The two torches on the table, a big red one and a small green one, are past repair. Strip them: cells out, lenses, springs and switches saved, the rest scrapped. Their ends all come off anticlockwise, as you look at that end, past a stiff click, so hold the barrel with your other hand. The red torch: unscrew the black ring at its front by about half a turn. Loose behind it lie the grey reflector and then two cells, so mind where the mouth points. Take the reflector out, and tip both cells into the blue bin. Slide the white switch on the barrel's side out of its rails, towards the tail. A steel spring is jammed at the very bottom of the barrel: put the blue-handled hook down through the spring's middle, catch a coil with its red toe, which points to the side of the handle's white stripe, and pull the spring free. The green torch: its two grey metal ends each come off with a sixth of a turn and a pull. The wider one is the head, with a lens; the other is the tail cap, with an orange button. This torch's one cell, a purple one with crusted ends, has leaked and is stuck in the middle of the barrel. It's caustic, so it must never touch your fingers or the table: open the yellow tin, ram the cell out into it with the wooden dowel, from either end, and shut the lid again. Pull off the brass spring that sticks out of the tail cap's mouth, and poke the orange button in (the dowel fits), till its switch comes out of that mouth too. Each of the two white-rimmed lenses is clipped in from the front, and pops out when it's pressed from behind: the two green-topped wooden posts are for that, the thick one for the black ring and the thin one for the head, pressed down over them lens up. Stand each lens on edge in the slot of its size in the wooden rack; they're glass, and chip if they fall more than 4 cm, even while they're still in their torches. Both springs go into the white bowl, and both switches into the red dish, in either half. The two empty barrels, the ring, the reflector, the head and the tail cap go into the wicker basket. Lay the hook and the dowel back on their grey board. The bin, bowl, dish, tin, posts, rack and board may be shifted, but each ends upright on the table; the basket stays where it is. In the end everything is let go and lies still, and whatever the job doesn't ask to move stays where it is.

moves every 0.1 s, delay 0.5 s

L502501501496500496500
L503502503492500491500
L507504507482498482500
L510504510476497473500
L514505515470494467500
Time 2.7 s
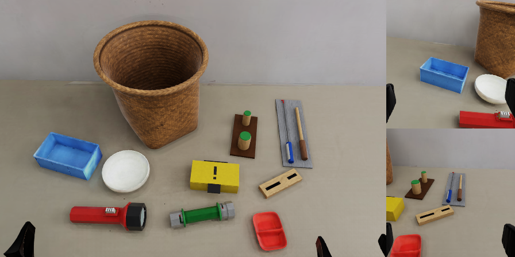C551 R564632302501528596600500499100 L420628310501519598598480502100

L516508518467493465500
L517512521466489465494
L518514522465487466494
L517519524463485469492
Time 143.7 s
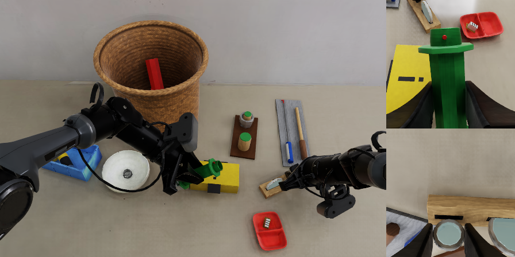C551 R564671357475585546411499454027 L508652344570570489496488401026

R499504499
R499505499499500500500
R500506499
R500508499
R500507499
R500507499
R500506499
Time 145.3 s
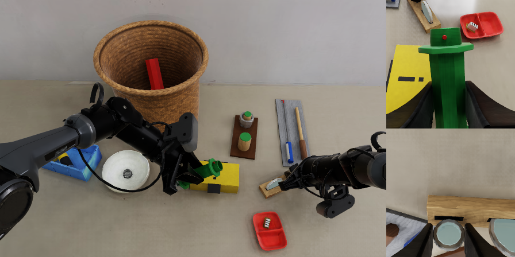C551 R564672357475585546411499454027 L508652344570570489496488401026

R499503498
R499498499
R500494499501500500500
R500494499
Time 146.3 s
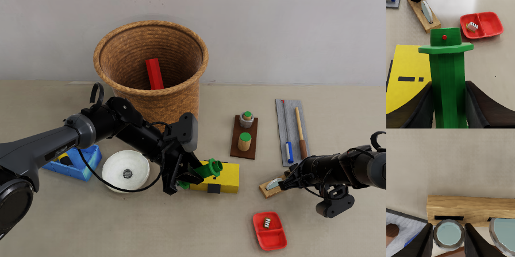C551 R564672357475585546411498454027 L508652344570570489496488401026

R501497495
R501497496
R501497496
R501497496
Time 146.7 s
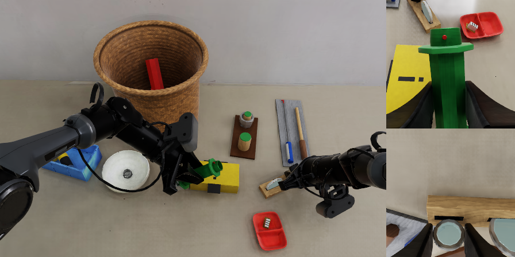C551 R564672357475585546411498454027 L508652344570570489496488401026

R501497497
R501497499
R501496501
R501497502
R501498502
R501498502
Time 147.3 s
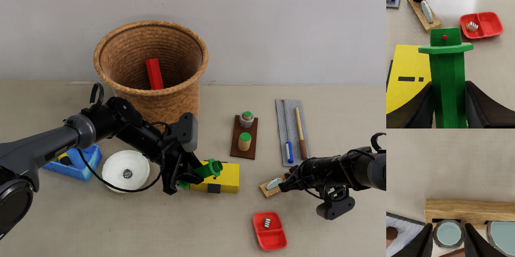C551 R564672356475585546411498454027 L508652344570570489496488401026

R500499502
R500499502
hold
hold
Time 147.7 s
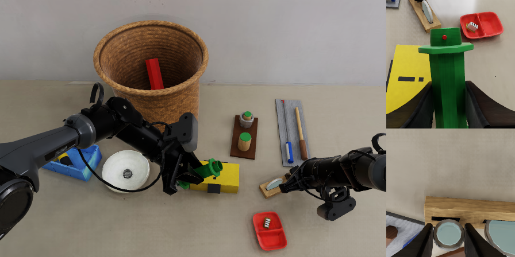C551 R564672355475585546411499454027 L508652344570570489496488401026

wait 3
R500501501
R500502500499500500500
R500503500
R501504499
R501505499
R501506499
R501506499
R501506498
R500505498
R500504499
R500505498
R500505498
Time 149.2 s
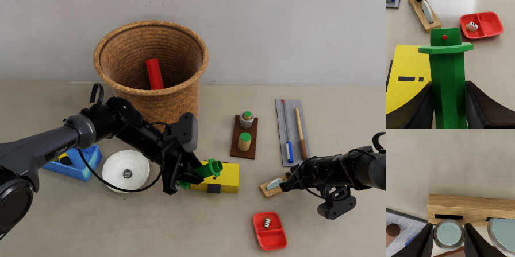C551 R564672356475585546411499454027 L508652344570570489496488401026

R500504499
R500503499
R500503499
R500503499
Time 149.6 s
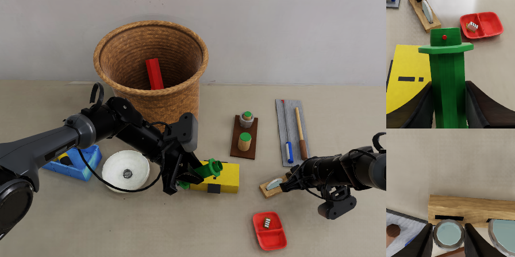C551 R564672356475585546411499454027 L508652344570570489496488401026

R500503499
R500502499
R500498499
R500493499501500500500
R500494499
R500494500
R501494499
R501495498
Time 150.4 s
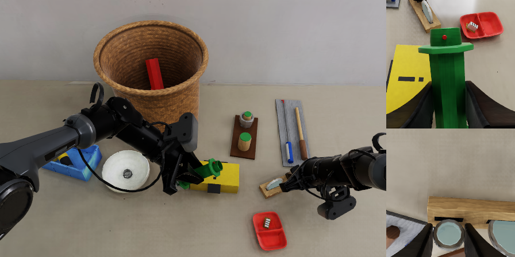C551 R564672356475585546411499454027 L508652344570570489496488401026

R501496498500500500500
R500497498
R500496498
R500496498
R499496498
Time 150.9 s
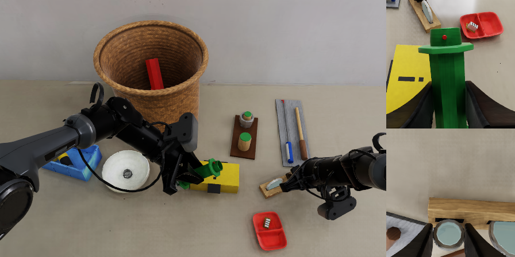C551 R565672356475585546411499455027 L508652344570570489496488401026

R500496499
R500496499
R500496499
R500497499
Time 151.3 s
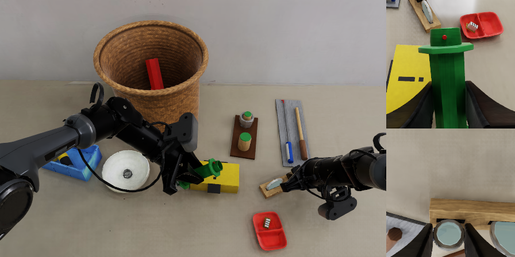C551 R565672356475585546411498455027 L508652344570570489496488401026

hold
hold
hold
hold
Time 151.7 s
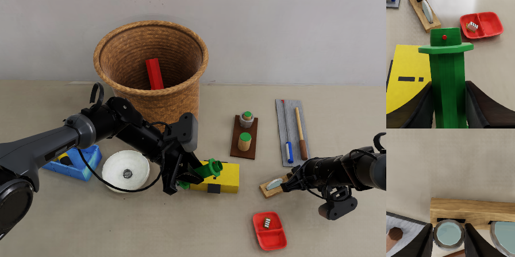C551 R565672356476585546411499455027 L508652344570570489496488401026

R499501501
R500502501
R499503500
R499504500499500500500
R499506500
R499507500
R499506500
R498505500
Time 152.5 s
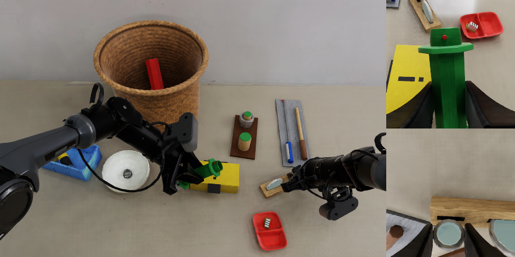C551 R565671355476585546411499455027 L508652344570570489496488401026

R499505500
R499505500
R499505500
R499504500
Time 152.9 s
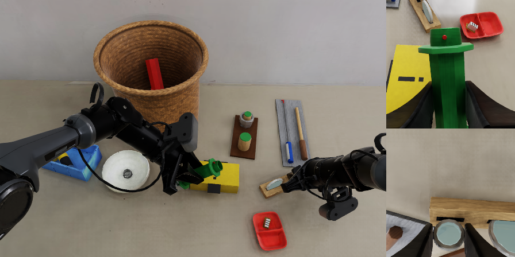C551 R565672355476585546411499455027 L508652344570570489496488401026

R499504500
R499503500
R499503500
R499502499
hold
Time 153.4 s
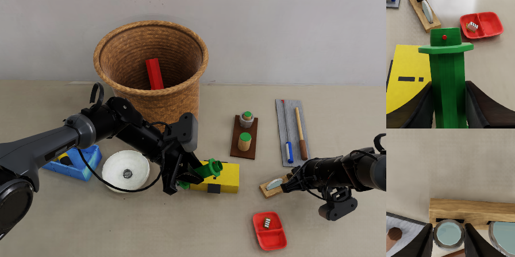C551 R565672355475585546411499455027 L508652344570570489496488401026

hold
R499501499
R499501499
hold
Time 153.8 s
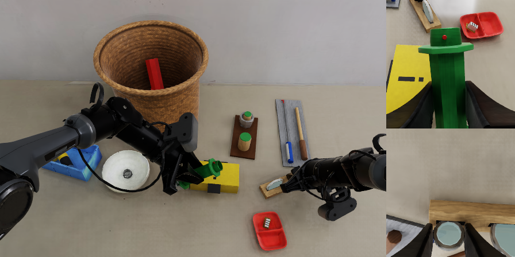C551 R565673356476586546411498455027 L508652344570570489496488401026

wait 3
R500501499499499500514
hold
hold
R498500499500500501496
R499494498
R500488497
R497477503503495500500
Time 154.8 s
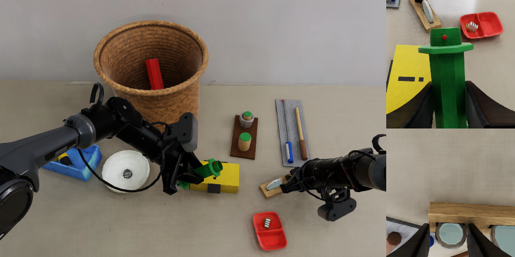C551 R565673356476586546410499456036 L508652344570570489496488401026

R492466511506491500500
R484457527512481498500
R478452540517473496500
R473455542519464491500
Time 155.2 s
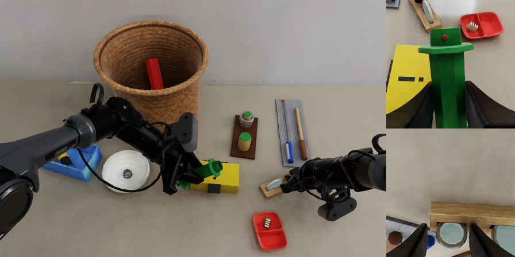C551 R565673356476586546411499455036 L508652344570570489496488401026

R471462539519459486500
R472473532517457482500
R475480526516456479500
R478485523516456477505
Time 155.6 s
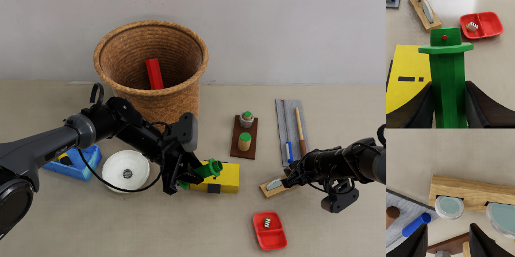C551 R563666359471584547417502445036 L508652344570570489496488401026

R480488521515457476505
R483491520515458475506
R485493519515458474500
R487495520515458473500
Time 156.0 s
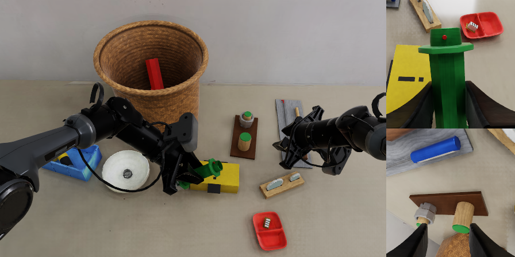C551 R555656372463579549444523420036 L508652344570570489496488401026

R488496520514459472500
R490497521514459472506
R492498522513460471506
R493499523513459471505
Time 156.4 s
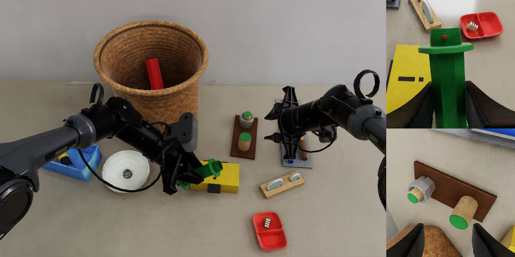C551 R547653380463583541502545411043 L508652344570570489496488401026

R494499524512460470500
R495500526512460470500
R495500527511460470500
R495501528510460471500
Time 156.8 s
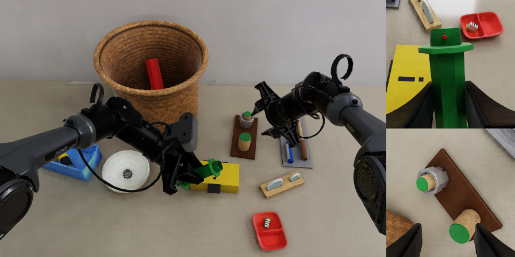C551 R543655386470588536555547431048 L508652344570570489496488401026

R495502528509461473500
R496501523507469479500
R497499517505477484500
R499495510503488491500
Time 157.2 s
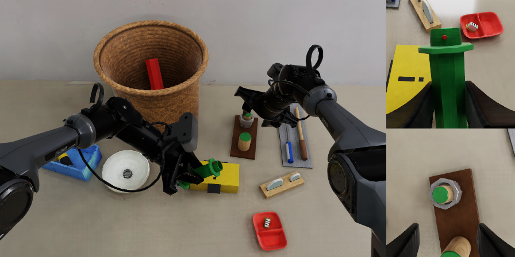C551 R540658393483592535591528469051 L508652344570570489496488401026

R500491507503494496500
R500489505503498499500
R499488504503499500500
R499488504
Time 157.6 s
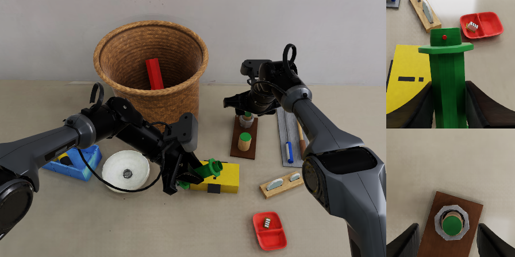C551 R537663400494593536599503510051 L508652344570570489496488401026

R499488504
R500489504
R500491503
R500493502
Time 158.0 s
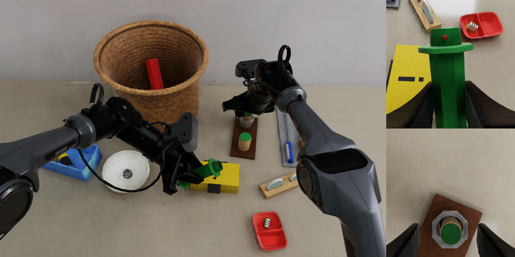C551 R537665401496593536598498517051 L508652344570570489496488401026

R500494501
R500495500
R500497500
hold
